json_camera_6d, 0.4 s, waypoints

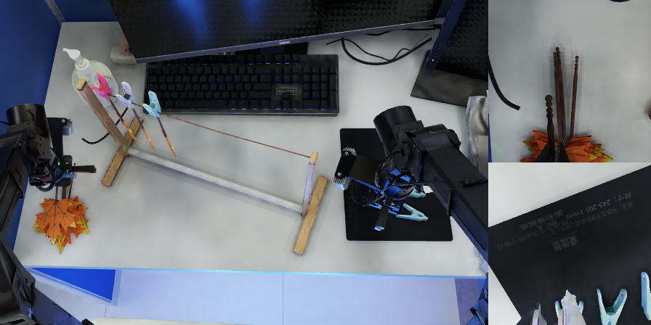R 259 63 938, -1 35 94, 36 -87 33, 16. L -376 28 1007, -15 19 97, 99 3 14, 3. Camera 987, -6 -38 -92
{"right": {"position": [0.259, 0.063, 0.938], "rotation": [-0.932, -0.342, 0.118, 0.362, -0.871, 0.333], "gripper": 0.016}, "left": {"position": [-0.376, 0.028, 1.007], "rotation": [-0.001, -0.981, 0.193, 0.989, 0.027, 0.143], "gripper": 0.003}}

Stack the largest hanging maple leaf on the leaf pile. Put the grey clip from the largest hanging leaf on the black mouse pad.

{"right": {"position": [0.258, 0.087, 0.961], "rotation": [-0.931, -0.315, 0.183, 0.361, -0.868, 0.342], "gripper": 0.000}, "left": {"position": [-0.383, 0.028, 1.031], "rotation": [-0.050, -0.962, 0.270, 0.980, 0.005, 0.199], "gripper": 0.000}}
